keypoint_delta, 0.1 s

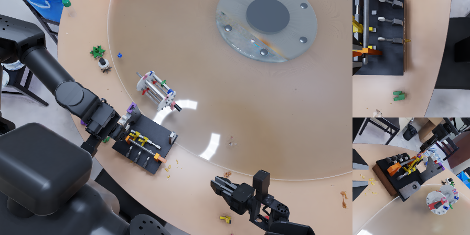R 138 772 11, -70 53 48, 71 48 51, 17. L -223 830 190, 3 100 -1, -85 4 53, 17. Camera 1010, 0 95 30, 100 0 0

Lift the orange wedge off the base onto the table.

R500500500497498498503502502 L499499502514499491485501509
